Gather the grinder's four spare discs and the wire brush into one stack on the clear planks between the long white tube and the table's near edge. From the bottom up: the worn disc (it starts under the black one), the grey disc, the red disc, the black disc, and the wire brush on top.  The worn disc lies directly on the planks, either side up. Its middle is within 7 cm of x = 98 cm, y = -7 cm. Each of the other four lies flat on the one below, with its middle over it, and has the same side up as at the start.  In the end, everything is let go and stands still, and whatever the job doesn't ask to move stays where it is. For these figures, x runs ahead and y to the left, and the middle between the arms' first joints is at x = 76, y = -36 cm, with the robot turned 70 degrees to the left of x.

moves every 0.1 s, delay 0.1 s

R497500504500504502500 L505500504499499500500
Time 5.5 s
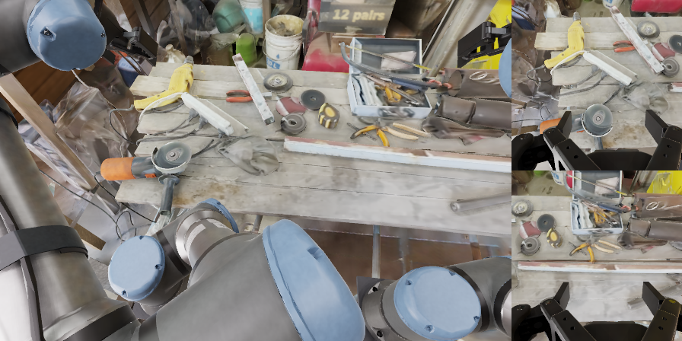C557 R602586360508588548599499486088 L432590379505589546599501486088

R494500509499507504500 L510500508
R487500520498516509500 L522500519497497499500
R483500528497523513500 L530500527495496498500
R475505539497533517500 L544500538493494497500
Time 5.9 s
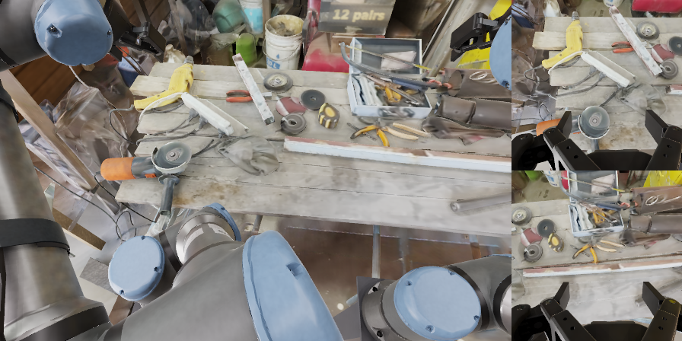C557 R599586364507589545596506473088 L437590383505590544599500489088

R472509544496537519500 L551500543492494497500
R467526552495544521500 L561501551491492497500
R464538556494548522500 L565502555490492497500
R461558561494553522500 L571515560489490498500
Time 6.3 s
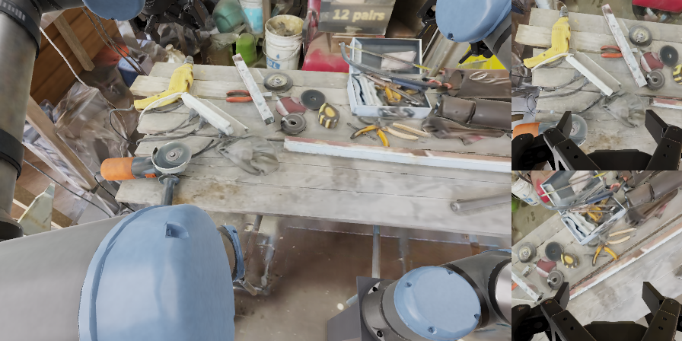C557 R587595383505593535560525424088 L459590403505594533600495499088

R460566562493555521500 L574528562489490498500
R459578563492557519500 L577550564488489498500
R458583563491557518500 L578561566488489498500
R460587562492556515500 L578575565488489499500
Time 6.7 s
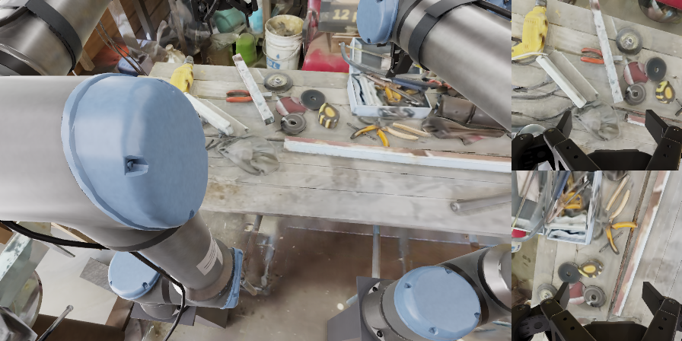C557 R572621406502597523488523403088 L487605426504598519599493514088

R462588560492555514500 L577581565488489499500
R465584555492550511500 L573588561489490499500
R467580551492547509500 L570590559489490499500
R472569542493539506500 L564588552490491500500
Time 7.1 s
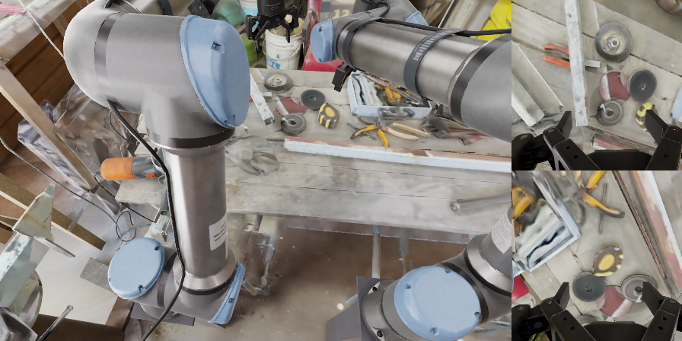C557 R558653427499599512429508430088 L514636450504600506596495528088

R476562536494534505500 L559585548491492501500
R483543525496523503500 L549574539493493501500
R488530518497516502500 L542566534494494501500
R494513508498507501500 L529546523495496500500
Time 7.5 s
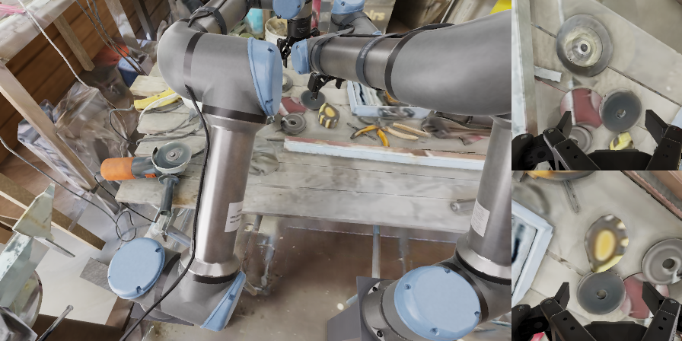C557 R552669437498600507410501457088 L531661464503600497593499536088

R498506503499503501500 L521534516496498500500
L509516506
L504508502
hold
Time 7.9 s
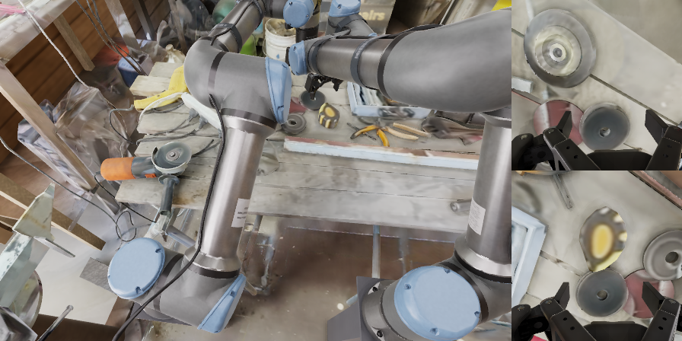C557 R551672438497600506408500461088 L537672470503600493592500539088

hold
hold
R501506504500496500482 L500505498500495500460
R502511506500493500482 L499510495500491500460
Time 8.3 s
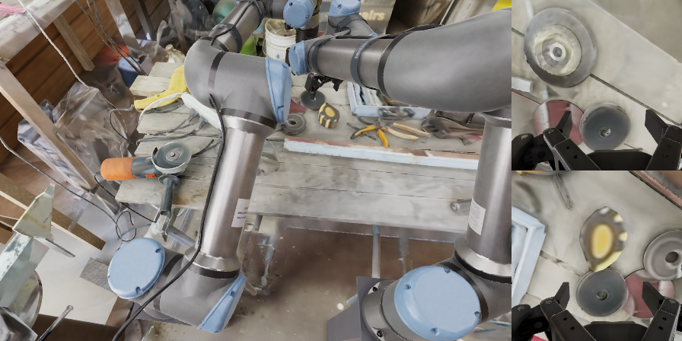C557 R551672438497600506408500460087 L537672470503600493592500539088

R503523507500493500483 L499520495500492500460
R502530505500495500500 L499525497501496500460
R501536502 L499530500500499500460
R500536500 L499533499500499500460
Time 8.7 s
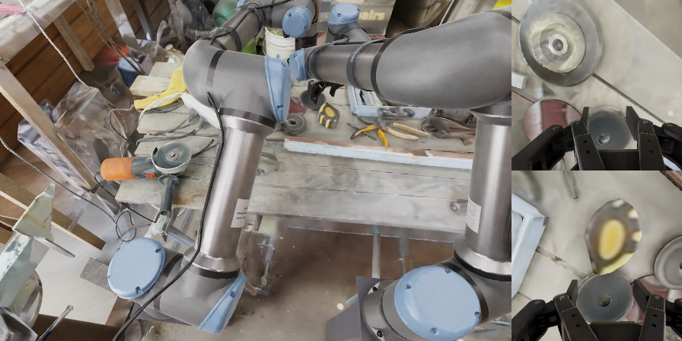C557 R552682441497600506412500453070 L537681468503600494588500547035

R500529499 L500527500500500500465
R500522500 L499521500500500500481
R500511500 L499512500499500500492
R500506499 L499507499
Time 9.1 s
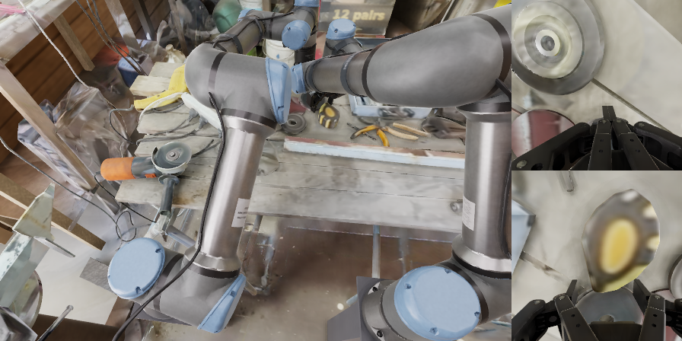C557 R552689441497600506412500453070 L537687468503600494588500547001

R501502499 L499503499
L499502500
L499502500
L499502500
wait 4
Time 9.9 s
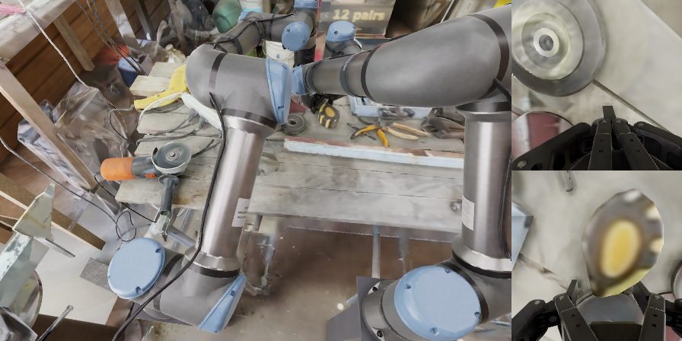C557 R552690440497600506412500453070 L537689468503600494588500547000

R500501500 L500501500
L500502500
R500502500 L500502500
R500502500 L500502500
R500502500
R500502500 L500502500
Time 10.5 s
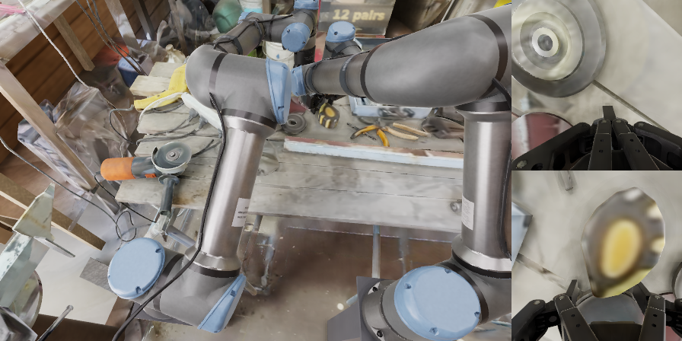C557 R552691441497600506412500453070 L537689468503600494588500547000

hold
R500502500 L500502500
R500502499 L500502500
R500502499 L500502500
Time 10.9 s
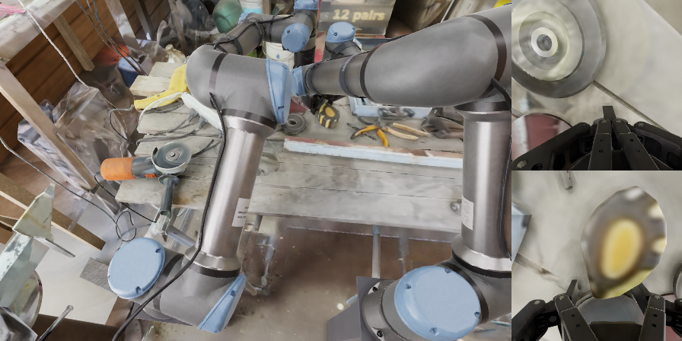C557 R552691441497600506412500453070 L537690468503600494588500547000

R500500500 L500500500
hold
R500499500
hold
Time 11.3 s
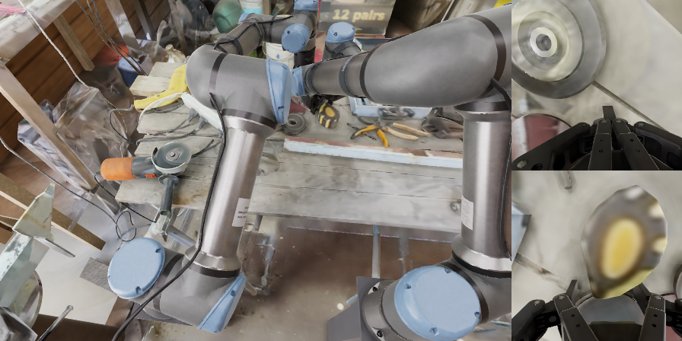C557 R552691441497600506412500453070 L537690468503600493588500547000

hold
L500501500
hold
L500502500
L500502500
L500502500
L500502500
L500503500
L500503500
L500500500
hold
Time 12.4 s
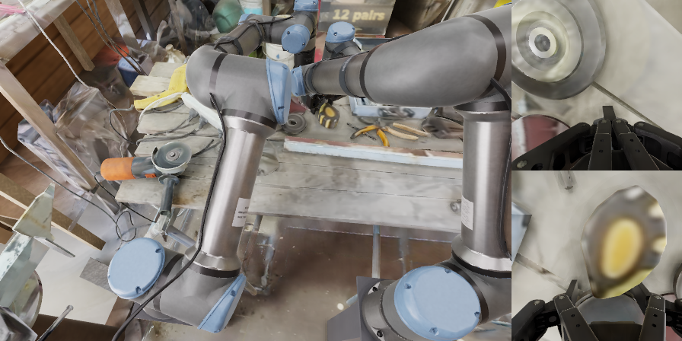C557 R552691441497600506412500453070 L537690468504600494588500547000

L500499500
L500498501
hold
hold
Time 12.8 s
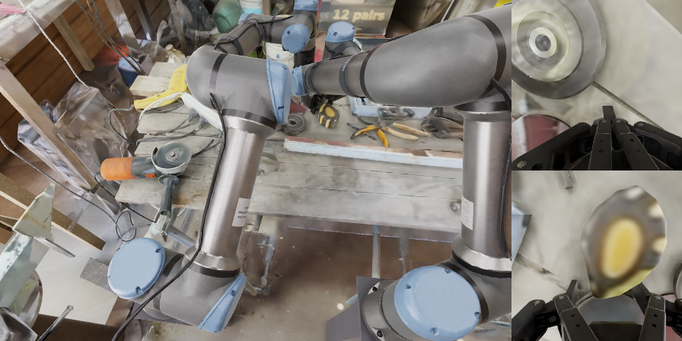C557 R552691441497600506412500453070 L537690468503600493588500547000

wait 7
L500501499
R500501500 L500502499
R499501501 L501502498
R499501502 L502500497
R498501503 L502500495
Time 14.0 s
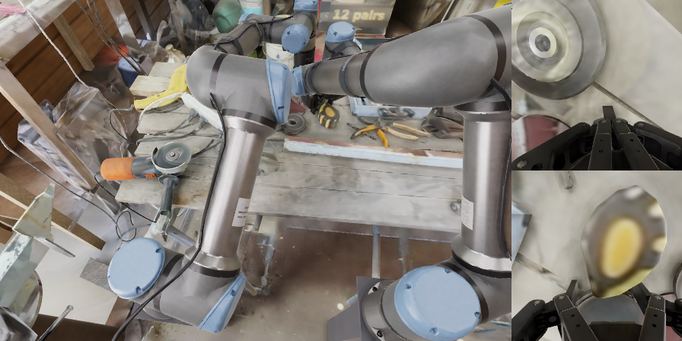C557 R552691441497600506412500453070 L537690468504600494588500547000

R498502503 L503500494
R498502502 L503500494
R499502501 L503500495
R499502501 L503500495
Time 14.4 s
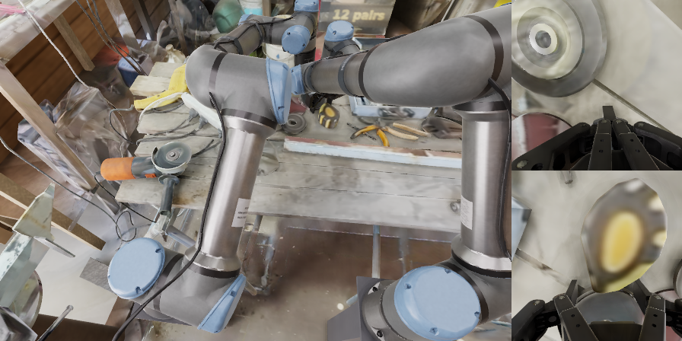C557 R551691442497600506412500453070 L537690468504600494588500547000

R499502501 L503500495
R499502501 L503500495
R499502501 L503500496
R499502501 L503500496
R499502501 L503500495
L503501495
L503501496
L503500496
L503500496
L503501496
L503501496
R499500501 L503500496
R499499501 L504499496
R499496502 L504495496
R499492502 L505493496
R499488503 L504491496
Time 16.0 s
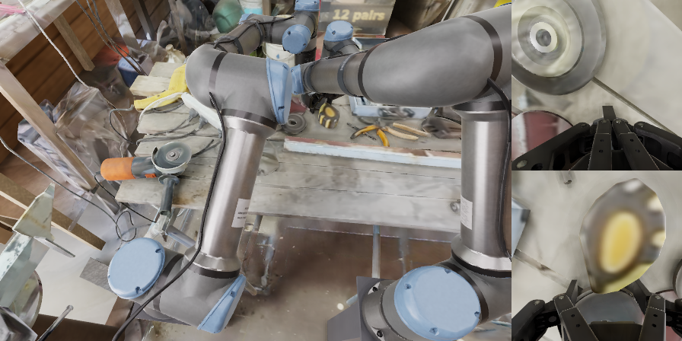C557 R551691442497600505412500453070 L538690467503600494588500547001

R499486503 L504489497
R499488503 L503489497
R499491503 L504491497
R499495503 L503494497
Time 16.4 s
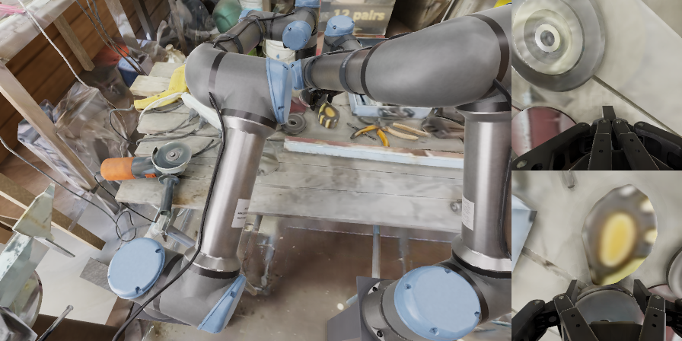C557 R551687442497600505412500453070 L538687467503600494588500547001

R499497503 L503496497
R499497502 L504498496
R499497502 L504498496
R499498502 L503498496
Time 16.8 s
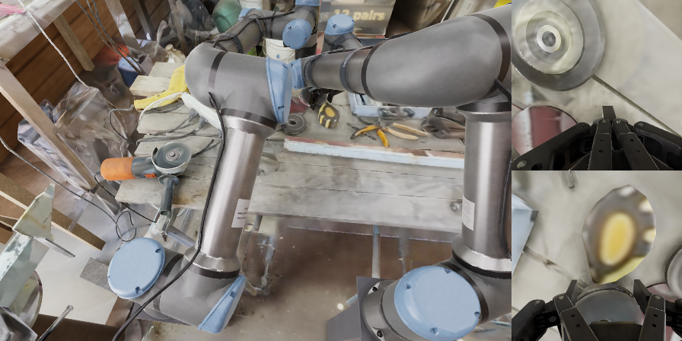C557 R551687442497600505412500453070 L538686467503600494588500547001

R499499502 L503498496
R499499502 L504498496
R499499503 L504498496
R499492503 L504491496
R499485502 L503485496
R499475502 L503475496
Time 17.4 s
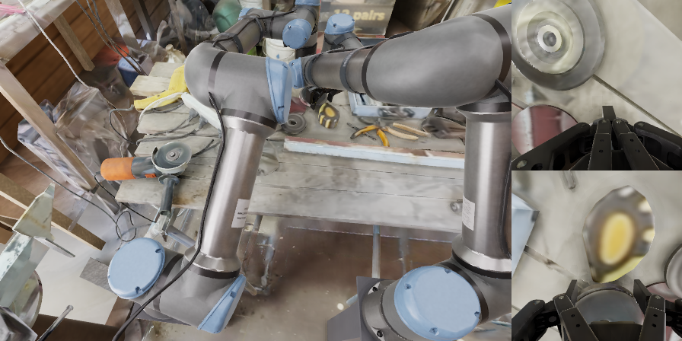C557 R551686442497600505412500453070 L538685467503600494588500547001

R499471503 L504471497
R499476501 L504476495
R499485499 L503485492
R498494488 L503494482
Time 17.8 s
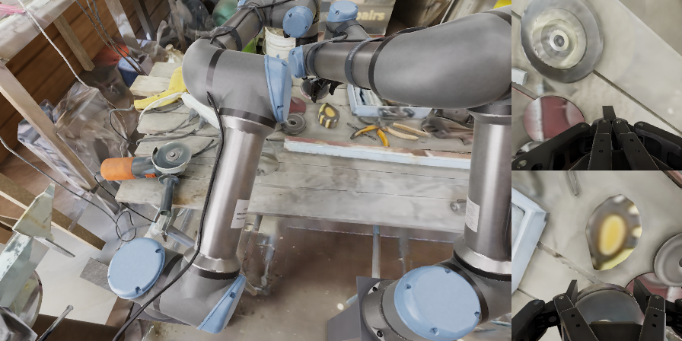C557 R551677441497600505412500453070 L538677467503600494588500547001

R498497480 L502497473
R497498467 L502498461
R496498461 L501497455
R496498452 L501497446
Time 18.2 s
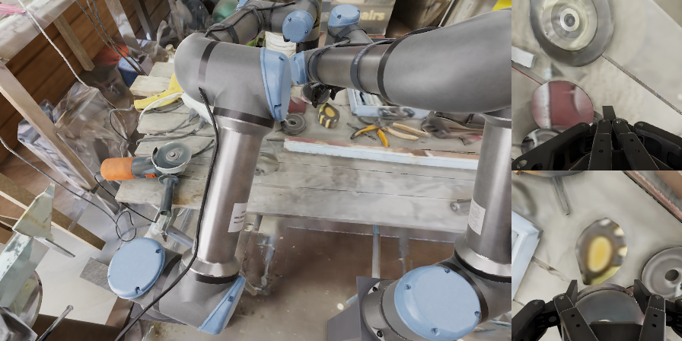C557 R551677432497600505412500453070 L537676458503600494588500547001

R496498447 L500497441
R496498440 L500497434
R495498437 L500498431
R495498435 L500498428
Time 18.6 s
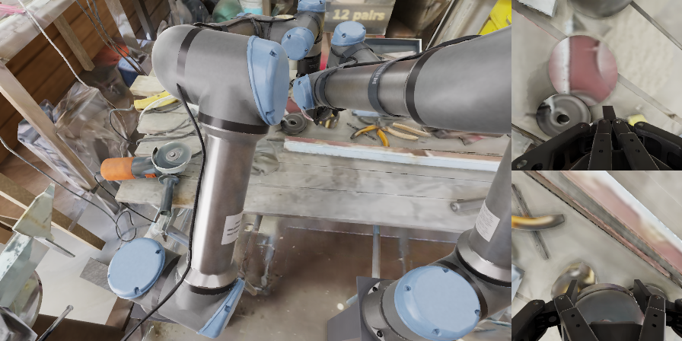C557 R550677411497600505412500453070 L536676437503600494588500547001

R495498433 L499498427
R495498433 L499497427
R495498433 L499498427
R495499436 L499498430
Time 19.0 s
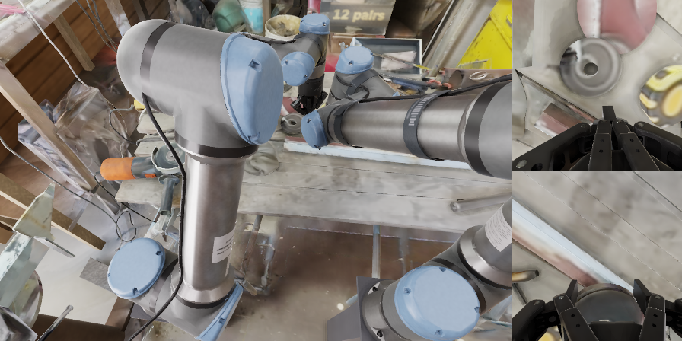C557 R549676385497600505412500453070 L535676411503600494588500547001

R495499438 L500498432
R495499445 L500498438
R495498449 L500499442
R495507457 L500507451
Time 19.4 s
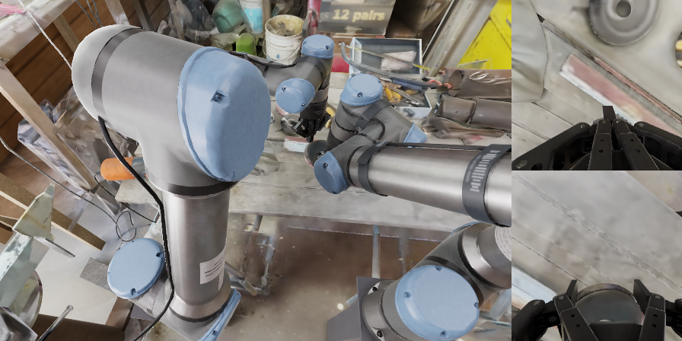C557 R548677362497600505412500453070 L534676388503600494588500547001

R496514463 L501515456
R497525475 L501526468
R497529483 L502530476
R497527494 L502528487
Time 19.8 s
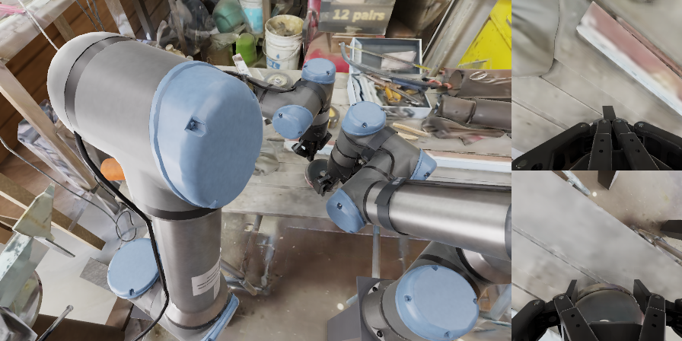C557 R547684348497600505412500453070 L533683374503600494588500547001

R498521499 L502523492
R498510503 L502512496
R498503503 L502505496
R498499502 L502500496
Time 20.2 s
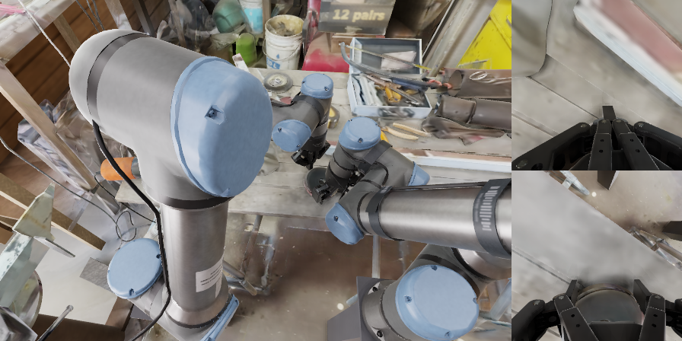C557 R547690348497600505412500453070 L534689373503600494588500547001

R498499502 L502500496
R498498502 L502500496
R498498502 L502500496
R498498502 L502500496
R498499502 L502500496
R498499502 L502500496
R498499501 L501500497
R499498499 L500499499
R500496497501499501500 L499496501
R502494496501498500500 L499493504
R502486496501491499500 L498481506501502500500
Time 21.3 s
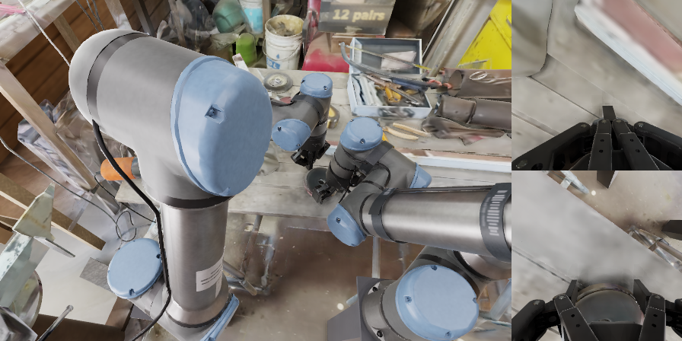C557 R547689347496600506412500453070 L533689373503600493588500547001

R501478498500485499500 L498470507501503500500
R498470500500474499500 L493460519501514500500
R497469500500468498500 L488458532501524501500
R496477501500459497500 L481466550501539501500
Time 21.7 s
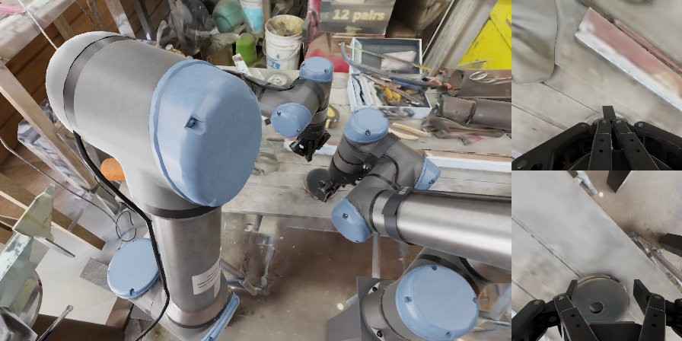C557 R547681346497600506425501434070 L531678378502600493593500537001

R496486501500454497500 L477475559501547501500
R496496501500448497500 L472489570500555502500
R496498501500446497500 L471496573499558502500
R496500501500443497500 L470506574497559503500
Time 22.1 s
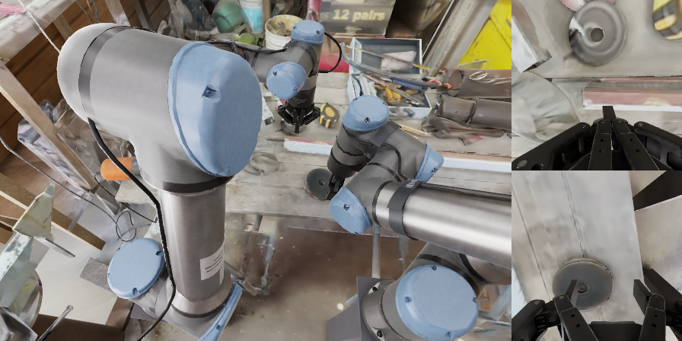C557 R546675347497600505476504403070 L523670400497600495597502477001

R496500501499441497500 L471511573496558502500
R495501500499440498500 L473525565496552502500
R495501501499441498500 L476534559496546502500
R496501501499443498500 L482536541497533502500
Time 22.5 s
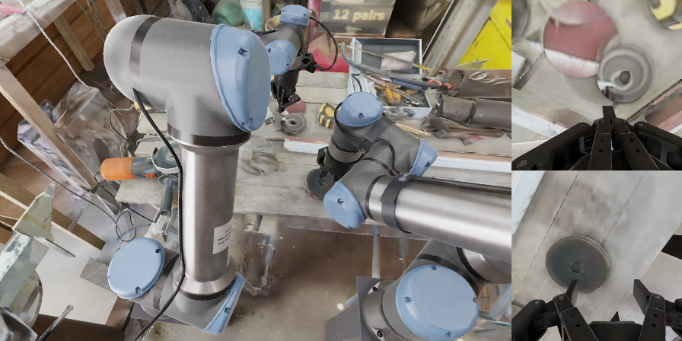C557 R544675347498600502549503413070 L512676426490599495558501419001

R496501501499445498500 L487531530498523501500
R496501501499450499500 L494520513499511500500
R496501501499454499500 L497511506500504500500
R497500501499462499500 L500503500
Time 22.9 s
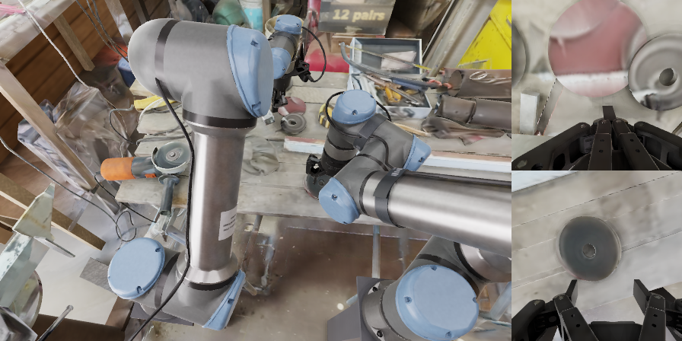C557 R543675348499600501593501463070 L508686436487599495534500406001

R497500500499467499500
R498501500499478500500
R498501500499484500500
R499501500500493500500
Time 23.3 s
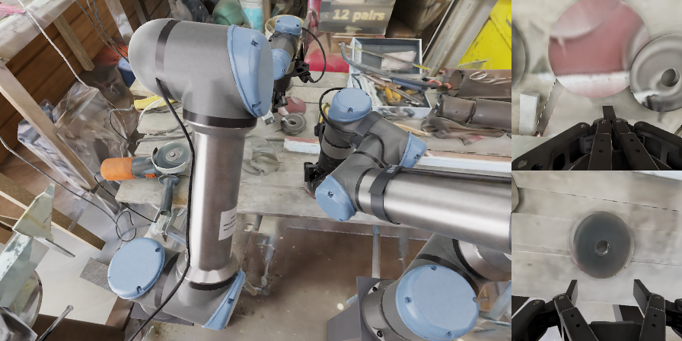C557 R542675348500600500600500501070 L508687436487599495535500406001

R500500500500497500500
hold
hold
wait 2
R500501499500500500517 L500501500
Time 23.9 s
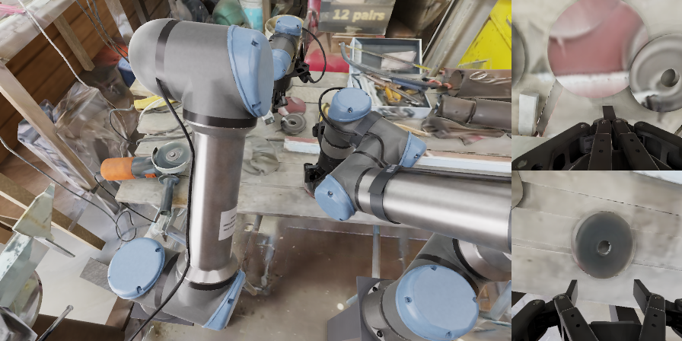C557 R542675348500600500600500505070 L508687436487599495535500406001

R500501499500500500517 L500503500
R500501500500500500517 L501505500
R500500500500500500505 L501507499
L501507499
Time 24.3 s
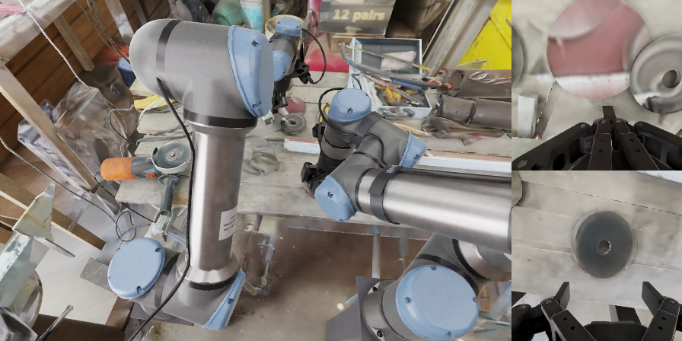C557 R542676348500600499600500505087 L508688436487599495535500406001

L500506500
L500504500
L500502500
L500501500
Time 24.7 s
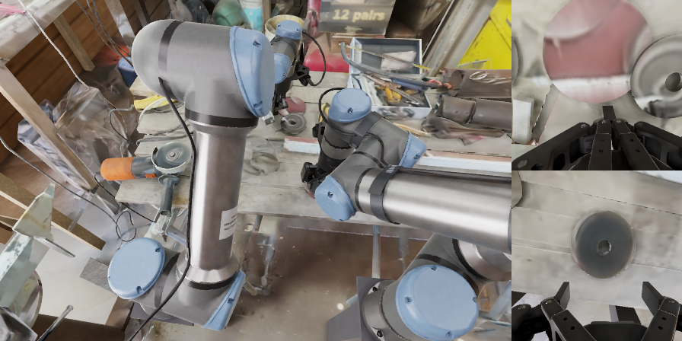C557 R542676348500600500600500505087 L508690436487599495535500406001

L500502500
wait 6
L500499500
hold
L501499500
L502499501
L503499502
L504499502
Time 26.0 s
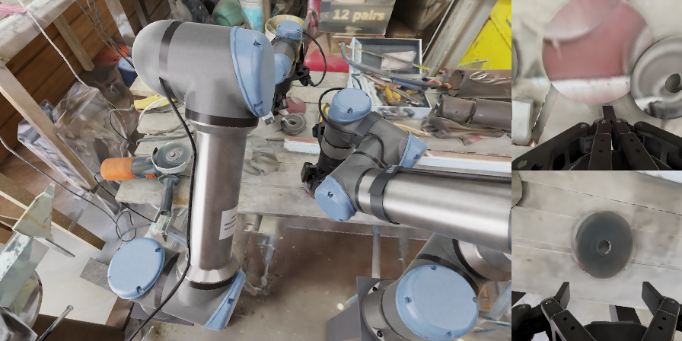C557 R542676348500600500600500505087 L508690436487599495535500406001

L504499504
L503499506
L503500509
L503500509
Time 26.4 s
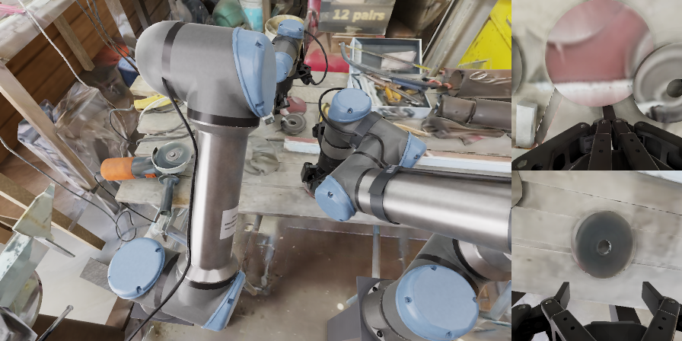C557 R542676348500600500600500505087 L510690437487599495535500406001

L503500510
L503499510
L503499510
L503500510
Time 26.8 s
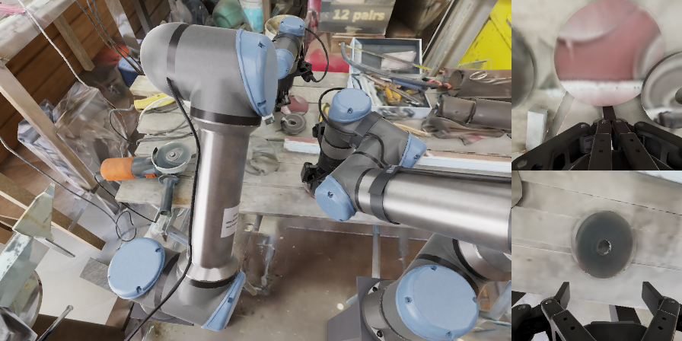C557 R542676348500600500600500505087 L511690441487599495535500406001

L504500509
L505500509
L504498505
L502496502
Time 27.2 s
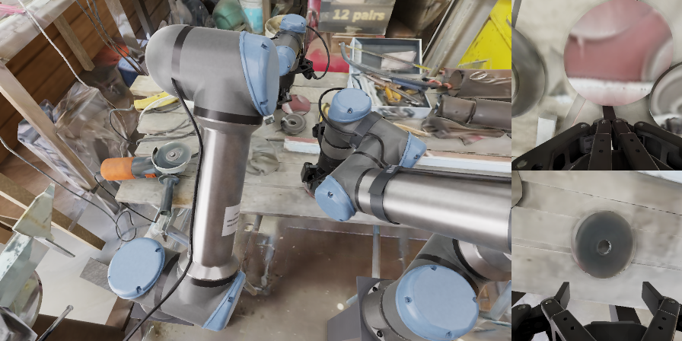C557 R542676348500600500600500505087 L512690444487599495535500406001

L500492500
L500489501
L500488502
L500490501
